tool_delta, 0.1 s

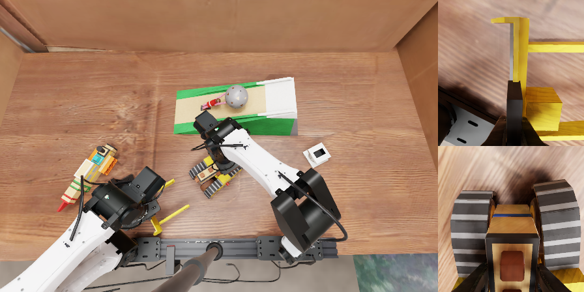R 12 772 210, 0 100 0, 55 0 -84, 31. L -216 739 55, -5 100 4, 84 2 54, 8. Camera 850, 0 95 33, 100 0 0

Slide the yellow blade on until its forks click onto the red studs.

R490507500499499502469 L501501498499501500492
